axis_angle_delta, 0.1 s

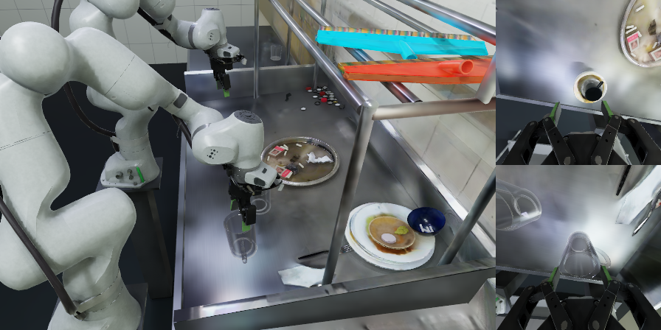R 356 -92 118, -6 -4 -100, 26 -97 2, 87. L 358 581 216, 10 -2 -100, 26 -96 4, 87. Camera 284 -774 850, 11 79 -61, 99 -13 1

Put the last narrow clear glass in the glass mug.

right position: -0.2 0.0 -0.1; rotation: 0.57 0.73 0.37 0.3; gripper: 8.8
left position: 0.0 0.0 0.0
